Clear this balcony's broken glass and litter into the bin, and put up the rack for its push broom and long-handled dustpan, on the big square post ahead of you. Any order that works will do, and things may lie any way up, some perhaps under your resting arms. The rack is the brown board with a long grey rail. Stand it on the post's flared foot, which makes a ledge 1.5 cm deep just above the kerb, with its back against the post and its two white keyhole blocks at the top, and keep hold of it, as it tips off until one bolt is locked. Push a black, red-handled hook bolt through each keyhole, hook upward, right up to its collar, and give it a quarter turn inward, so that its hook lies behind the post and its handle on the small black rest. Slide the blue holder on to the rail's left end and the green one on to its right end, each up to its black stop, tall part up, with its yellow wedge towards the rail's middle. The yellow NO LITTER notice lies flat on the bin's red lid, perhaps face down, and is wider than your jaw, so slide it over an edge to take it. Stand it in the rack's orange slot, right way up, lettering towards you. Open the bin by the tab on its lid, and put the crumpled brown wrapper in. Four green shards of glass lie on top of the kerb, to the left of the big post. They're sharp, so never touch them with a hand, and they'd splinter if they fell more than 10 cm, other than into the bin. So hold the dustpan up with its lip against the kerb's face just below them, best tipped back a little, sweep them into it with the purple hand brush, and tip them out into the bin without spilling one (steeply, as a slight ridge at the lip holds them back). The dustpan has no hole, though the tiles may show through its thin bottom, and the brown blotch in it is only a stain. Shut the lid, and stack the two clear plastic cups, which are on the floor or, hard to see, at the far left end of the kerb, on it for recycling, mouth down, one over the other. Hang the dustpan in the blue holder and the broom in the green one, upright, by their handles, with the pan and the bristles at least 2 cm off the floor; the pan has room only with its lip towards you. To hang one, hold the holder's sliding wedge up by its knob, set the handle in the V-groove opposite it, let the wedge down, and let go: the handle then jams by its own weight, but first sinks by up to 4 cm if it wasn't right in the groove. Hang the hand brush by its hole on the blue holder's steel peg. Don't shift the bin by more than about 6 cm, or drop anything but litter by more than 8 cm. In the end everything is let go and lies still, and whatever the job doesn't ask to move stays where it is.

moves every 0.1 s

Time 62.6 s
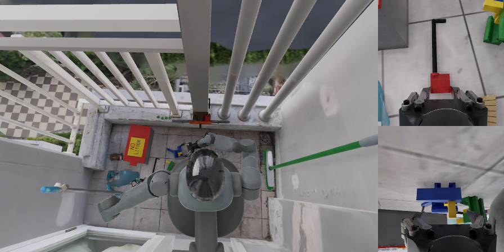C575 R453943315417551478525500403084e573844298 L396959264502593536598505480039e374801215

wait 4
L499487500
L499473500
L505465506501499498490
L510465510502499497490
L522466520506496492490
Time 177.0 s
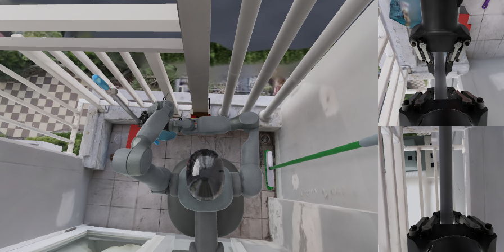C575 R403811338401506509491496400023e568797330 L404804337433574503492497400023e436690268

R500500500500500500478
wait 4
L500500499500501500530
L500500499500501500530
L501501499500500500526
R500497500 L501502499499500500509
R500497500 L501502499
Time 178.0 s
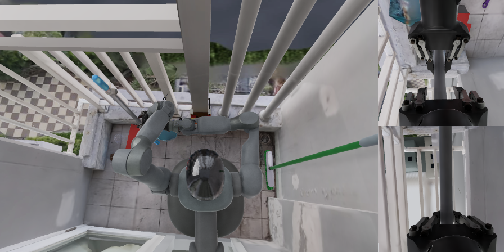C575 R403812338401506509491496400023e568797330 L404803336433574503492497400052e436690267

R499497500
R499497500
R499497499
R499497499 L511490500
R499497499 L520479500
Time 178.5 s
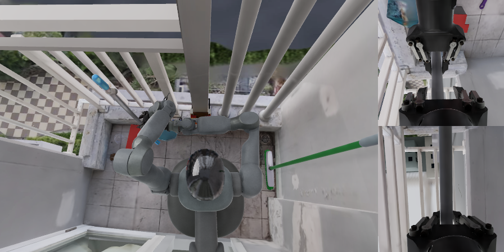C575 R403812338401506509491496400023e568797330 L406801336433574502492495400052e438689266

R499497499 L524472502
R499497499 L524473501
R499497499e500507498 L523475496501501498487
R499497499e501508498 L522477491500501497487e498498478
R500499499 L513492480499502494491
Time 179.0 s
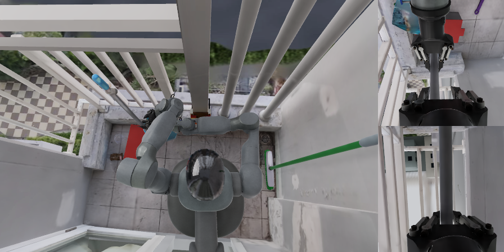C575 R403811338401506509491496400023e568799330 L417789332435576503491496401041e440688257

L505508472498503490500
L500515465496502490500
L496521470496502492500
L492527474497502493500
L490530475497501493500e482506485
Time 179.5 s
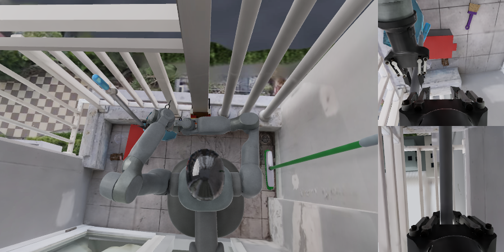C575 R403811338401506509491496400023e568799329 L416798319447585501486492401040e427690246

L494519484498500495500e494502490
Re501507498 L493520486498500496500
Re501508497 L490526485498501495500
L489532480497501494500
L493521487498501496500
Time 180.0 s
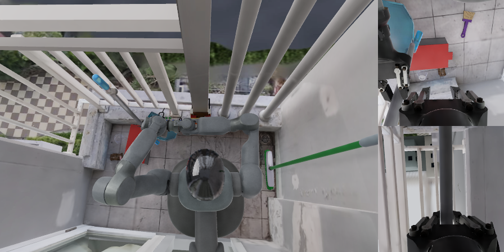C575 R403811338401506509491496400023e569801329 L411810312454589498484490402040e420693243

L493521487498501496500
L491527487499501495500
L490533482498501494500
L494521487498501496500
L494522487498500495500
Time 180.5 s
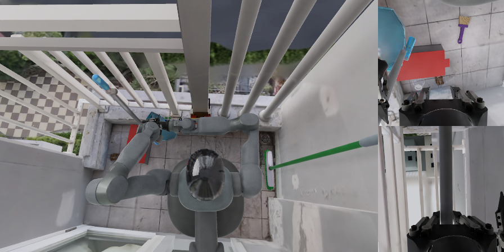C575 R403811338401506509491496400023e569801329 L407822307461592497481489402040e412696242

L491528488498501494500
Re500507498 L490534483497501492500
Re500507498 L495522489498500495500
L495522489498500494500
L492529489498501492500
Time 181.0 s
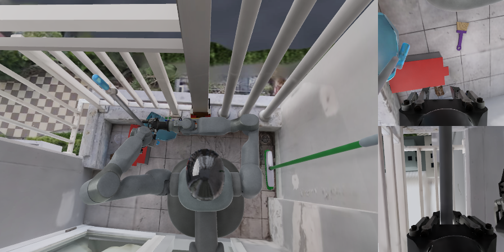C575 R403811338401506509491496400023e569803328 L402833302469595496478488403040e405700243

L491534486497500491500
L495521492498500495500
R508501492501496502490 L495521491498500495500
R515502484502493503490 L493528490499501493500
R520505483503492503490 L492534485498500491500
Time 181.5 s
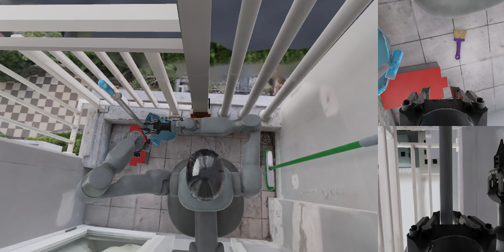C575 R407811333400502502498499400023e572803327 L398849297482598492475488404040e396705246

R513505490502495501490 L495521490498500494500
R512507491502495501490 L495521490499500495500
R516509485503492501490e513507495 L494529490500501494500
R519512484503492501490e516507494 L495534484498500493500
R512507493502496500490 L496521490498499496500
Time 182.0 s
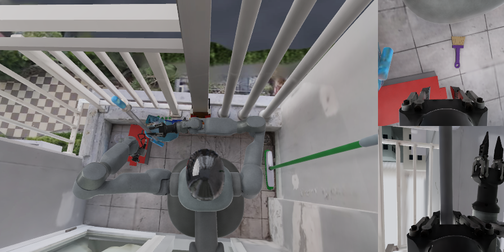C575 R414814326401500489511504401023e579805325 L395862291492599490472488405040e389712250

R510509491502495500490 L496521489499499496500
R512514485503492499490 L495528488500501494500
R514518486504492499490 L495534482498500494500
R509512493503495499490 L496521489499500496500
R507513492501495498490 L497521489499500496500
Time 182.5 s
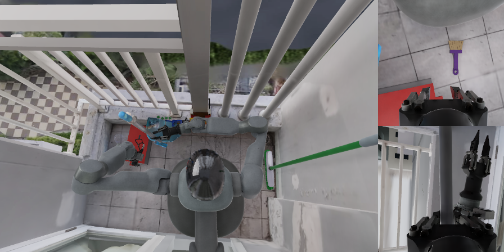C575 R419820319403502477523509403023e581805325 L393874286500599489470490405040e382718253

R508516487502493497490e501504498 L495528488500500496500
R510520485502492497490e501505498 L495533483499500494500
R506512493501495499490 L496520489499500496500
R506514495500495498490 L495521489499499497500
R509519491500492496490 L496528487500500496500
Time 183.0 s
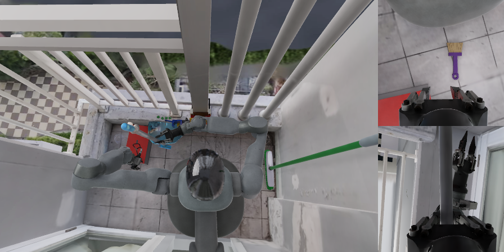C575 R424827313407507465536510407023e581805324 L390887280507599489469491405040e376727257

R509522489500491495490 L495533481499500495500
R504513495500495497490 L496520489
R500505499 L495521489500500498500
L496528487500500496500
Re500506498 L496533480499499495500
